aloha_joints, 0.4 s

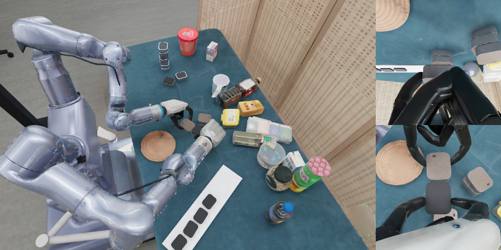R joints 40 -81 45 -83 -56 1 -20, 446 -91 130, -27 52 -81, 88 47 0, 39, tips 8 94 120, -3 127 144, -13 80 91, -31 83 85, -46 81 73. L joints -113 -111 -22 -75 -49 96 2, 405 -17 103, 36 -58 -73, 85 53 0, 46, tips 13 93 120, 31 131 139, 33 73 86, 42 80 64, 58 79 56. Camera 252 -503 907, 17 50 -85, 95 -32 0
[-1.976, -1.946, -0.380, -1.303, -0.855, 1.673, 0.038, 0.44, 0.013, 0.093, 0.120, 0.031, 0.131, 0.139, 0.033, 0.073, 0.086, 0.042, 0.080, 0.064, 0.058, 0.079, 0.056, 0.695, -1.406, 0.780, -1.455, -0.984, 0.010, -0.356, 0.37, 0.008, 0.094, 0.120, -0.003, 0.127, 0.144, -0.013, 0.080, 0.091, -0.031, 0.083, 0.085, -0.046, 0.081, 0.073]

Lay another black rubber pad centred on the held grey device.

[-1.976, -1.946, -0.380, -1.303, -0.855, 1.673, 0.038, 0.25, 0.013, 0.092, 0.121, 0.031, 0.132, 0.139, 0.033, 0.073, 0.086, 0.042, 0.080, 0.064, 0.058, 0.079, 0.056, 0.819, -1.378, 0.616, -1.527, -0.913, 0.160, -0.332, 0.22, 0.008, 0.094, 0.120, -0.003, 0.127, 0.144, -0.013, 0.080, 0.091, -0.031, 0.083, 0.085, -0.046, 0.081, 0.073]
